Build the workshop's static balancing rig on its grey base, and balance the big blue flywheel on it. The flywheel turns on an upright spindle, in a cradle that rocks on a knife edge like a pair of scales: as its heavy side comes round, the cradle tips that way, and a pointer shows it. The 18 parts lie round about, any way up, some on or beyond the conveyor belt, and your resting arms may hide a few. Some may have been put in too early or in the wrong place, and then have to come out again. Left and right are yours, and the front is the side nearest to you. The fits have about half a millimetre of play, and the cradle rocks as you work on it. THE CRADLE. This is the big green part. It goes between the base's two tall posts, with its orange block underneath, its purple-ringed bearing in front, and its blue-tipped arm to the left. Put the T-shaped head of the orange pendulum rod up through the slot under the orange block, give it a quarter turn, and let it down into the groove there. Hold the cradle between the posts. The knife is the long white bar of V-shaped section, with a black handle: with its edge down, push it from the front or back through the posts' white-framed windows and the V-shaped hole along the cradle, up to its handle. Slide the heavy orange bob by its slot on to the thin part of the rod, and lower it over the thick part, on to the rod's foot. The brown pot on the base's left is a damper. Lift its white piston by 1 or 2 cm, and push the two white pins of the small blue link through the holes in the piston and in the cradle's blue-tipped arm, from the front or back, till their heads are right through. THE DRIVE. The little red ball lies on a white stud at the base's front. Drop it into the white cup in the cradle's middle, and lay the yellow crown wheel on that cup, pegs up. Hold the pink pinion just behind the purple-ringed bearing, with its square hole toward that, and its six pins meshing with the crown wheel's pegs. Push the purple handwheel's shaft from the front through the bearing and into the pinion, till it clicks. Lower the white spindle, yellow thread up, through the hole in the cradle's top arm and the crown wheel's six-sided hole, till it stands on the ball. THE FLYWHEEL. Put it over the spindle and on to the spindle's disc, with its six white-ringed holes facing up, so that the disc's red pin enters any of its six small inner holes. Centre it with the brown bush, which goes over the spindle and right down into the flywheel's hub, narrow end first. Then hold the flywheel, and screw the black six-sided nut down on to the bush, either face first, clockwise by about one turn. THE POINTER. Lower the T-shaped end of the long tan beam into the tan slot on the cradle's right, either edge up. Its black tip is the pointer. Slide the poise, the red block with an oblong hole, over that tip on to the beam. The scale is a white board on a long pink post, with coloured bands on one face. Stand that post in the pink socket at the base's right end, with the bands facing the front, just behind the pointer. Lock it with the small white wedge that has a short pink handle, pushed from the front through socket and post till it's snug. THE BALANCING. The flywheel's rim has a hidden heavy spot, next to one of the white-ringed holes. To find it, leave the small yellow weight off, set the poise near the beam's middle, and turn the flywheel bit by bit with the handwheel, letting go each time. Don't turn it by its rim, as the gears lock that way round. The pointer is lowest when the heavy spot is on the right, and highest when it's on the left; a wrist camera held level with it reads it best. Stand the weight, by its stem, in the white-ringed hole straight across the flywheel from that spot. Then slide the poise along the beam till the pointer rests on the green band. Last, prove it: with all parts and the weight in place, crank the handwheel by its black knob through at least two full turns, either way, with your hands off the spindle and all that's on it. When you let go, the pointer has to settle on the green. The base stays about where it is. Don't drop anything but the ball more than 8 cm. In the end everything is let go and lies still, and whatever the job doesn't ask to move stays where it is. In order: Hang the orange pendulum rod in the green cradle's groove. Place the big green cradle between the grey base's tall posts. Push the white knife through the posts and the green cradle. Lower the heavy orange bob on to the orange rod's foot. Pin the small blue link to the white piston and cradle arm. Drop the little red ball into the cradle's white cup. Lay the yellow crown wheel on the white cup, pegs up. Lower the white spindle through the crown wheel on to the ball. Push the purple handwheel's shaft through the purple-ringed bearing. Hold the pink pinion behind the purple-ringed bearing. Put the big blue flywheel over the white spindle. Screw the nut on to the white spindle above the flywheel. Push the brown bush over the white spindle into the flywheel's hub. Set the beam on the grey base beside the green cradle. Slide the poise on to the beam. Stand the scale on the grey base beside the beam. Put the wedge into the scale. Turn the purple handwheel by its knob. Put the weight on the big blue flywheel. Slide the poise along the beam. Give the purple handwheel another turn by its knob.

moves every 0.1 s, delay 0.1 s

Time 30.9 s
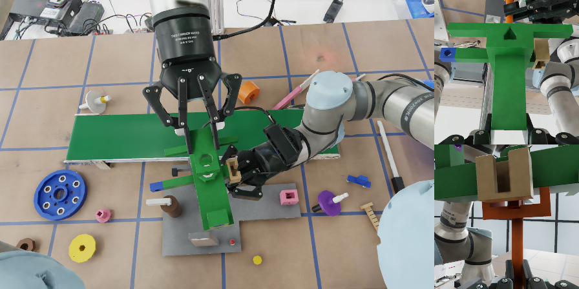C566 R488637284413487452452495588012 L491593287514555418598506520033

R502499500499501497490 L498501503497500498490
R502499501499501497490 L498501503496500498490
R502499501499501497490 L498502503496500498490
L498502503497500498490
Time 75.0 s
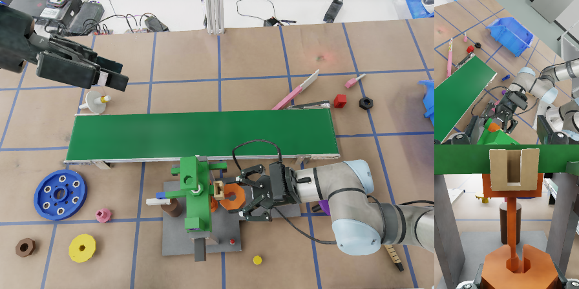C566 R496679288408538494494500600066 L463585313580560503541449424064

R493500498
R496500499
hold
hold
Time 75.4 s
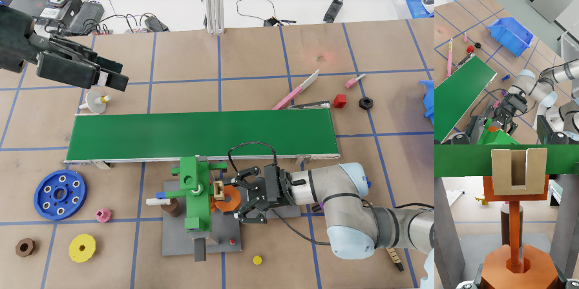C566 R494679288407537494494500600066 L463585313580560503541449424064

hold
hold
hold
hold
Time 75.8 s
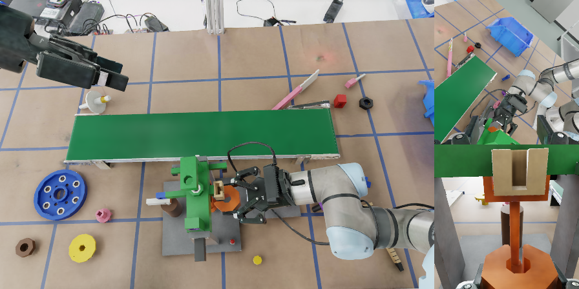C566 R494679288407537494494500600066 L463585313580560503541449424064

R498499500
R495499500499499501490
R490499499
R486500499
R481501499
R478502499
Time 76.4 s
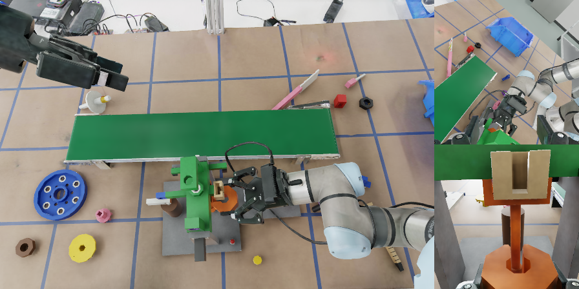C566 R491679288407537493493501600066 L463585313580560503541449424064

R475503499
R474503498
R475503498
R477503498
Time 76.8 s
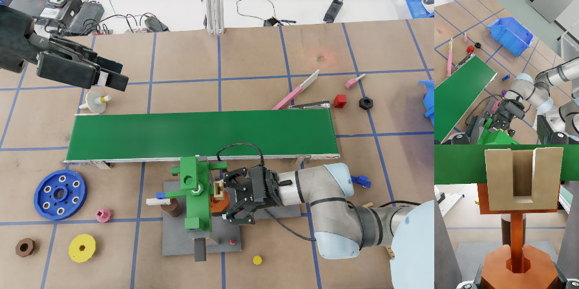C566 R486679287407537493493501600066 L463585313580560503541449424064

R483502499
R489501500
R494501500
R497500500
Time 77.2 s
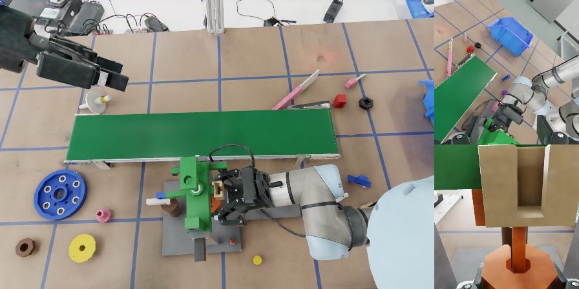C566 R482680287407536493493501600066 L463585313580560503541449424064

hold
hold
hold
hold
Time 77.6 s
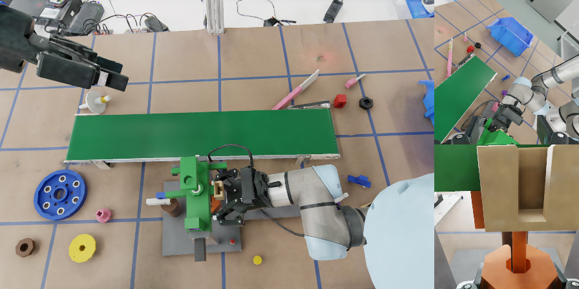C566 R481680287407536493493501600066 L463585313580560503541449424064

hold
R500502501
R500504501
R500504501
R501504500
R501504500
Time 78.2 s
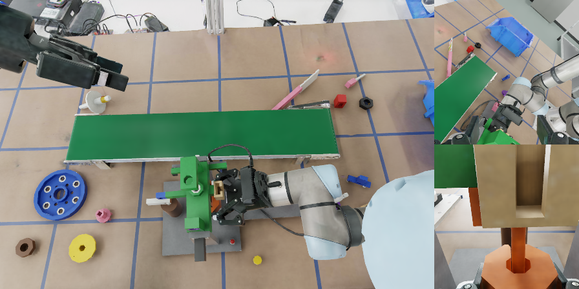C566 R481680287407537493493501600066 L463585313580560503541449424064

R501504500
R501504500
R501504500
R501504500
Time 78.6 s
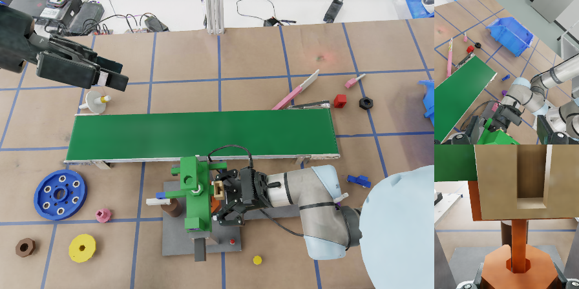C566 R481681287407537493493501600066 L463585313580560503541449424064

R501504500
R501504500
R501504500
R501504500
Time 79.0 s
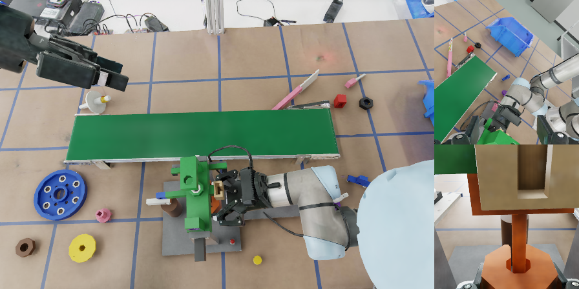C566 R482682287407537493493501600066 L463585313580560503541449424064

R501504500
R501504500
R501503501
R501502501
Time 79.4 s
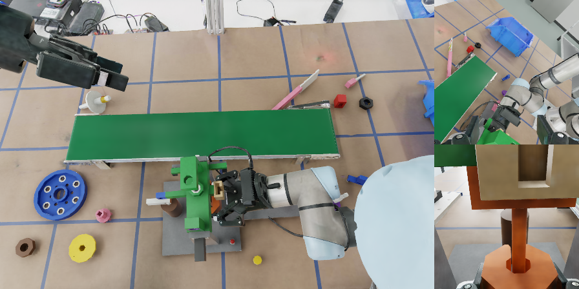C566 R482683287407537493493501600066 L463585313580560503541449424064

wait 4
R500501500500500501490
R499502500
R499503499500500502490
R499503499
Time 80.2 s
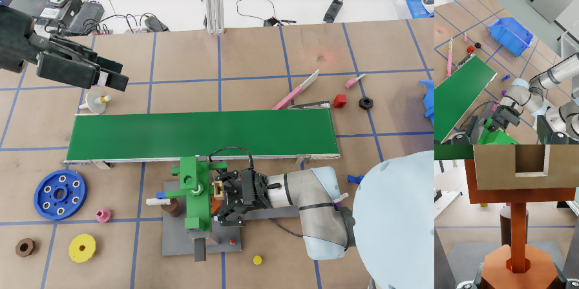C566 R482684287407536493493501600066 L463585313580560503541449424064

R499503499
R498503499500500502490
R498503499
R498503500499500502490
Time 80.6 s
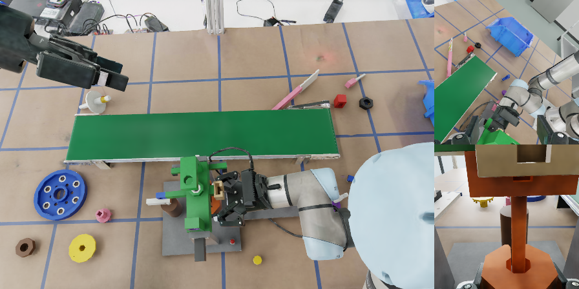C566 R481685287407535493493500600066 L463585313580560503541449424064

R498503500
R498503500499500502490
R498502500
R497502499500500503490
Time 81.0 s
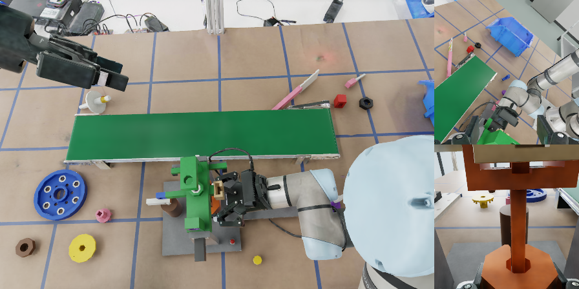C566 R481686287406533493493501600066 L463585313580560503541449424064

R497502499
R497502499
R498501499
hold
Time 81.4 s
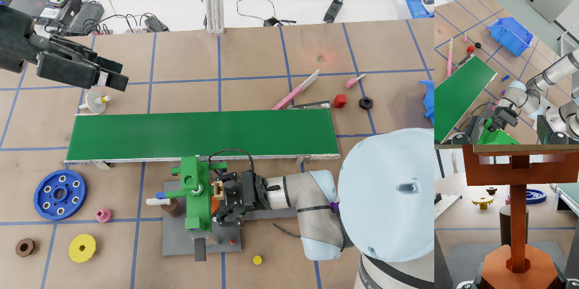C566 R481686287405531493493501600066 L463585313580560503541449424064

hold
hold
R499501499500500500522
R500501499500500500522
